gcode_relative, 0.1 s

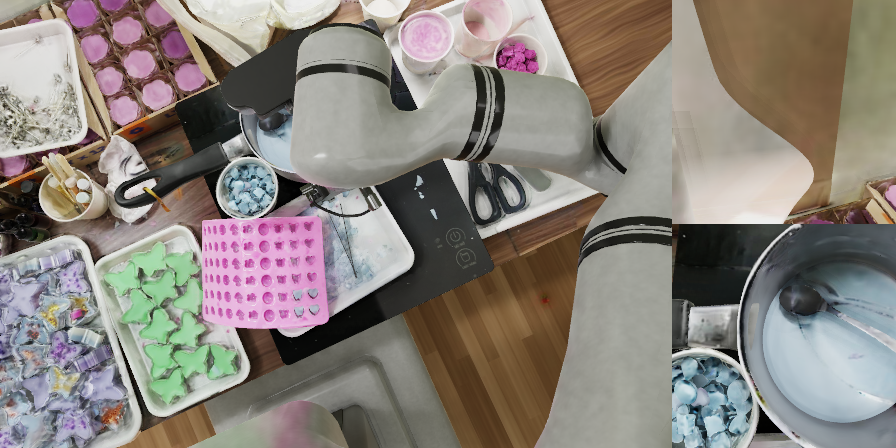R 254 -211 127, -1 0 -100, 9 -100 -1, 30. L 531 322 150, 80 -23 -56, -28 -96 -1, 66. Camera 164 -171 771, 8 -2 -100, -42 -91 -1

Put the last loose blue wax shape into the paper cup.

T1 G91 G1 X-0.9 Y0.1 Z-4.3 A0.0 B0.0 C0.0 S30.5
